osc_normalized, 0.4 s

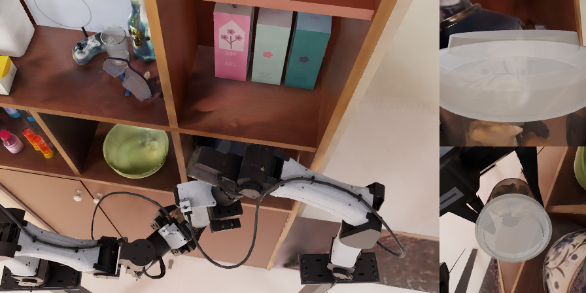R 89 -55 286, 6 38 -92, 97 21 15, 98. L 97 -13 183, 69 -71 -16, -71 -61 -34, 76. Camera -243 -73 1215, 45 -1 -89, -2 -100 0

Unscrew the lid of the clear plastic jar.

[0.002, 0.022, -0.055, 0.008, 0.002, -0.013, -1.00, 0.000, 0.000, 0.000, 0.000, 0.000, 0.000, 0.29]
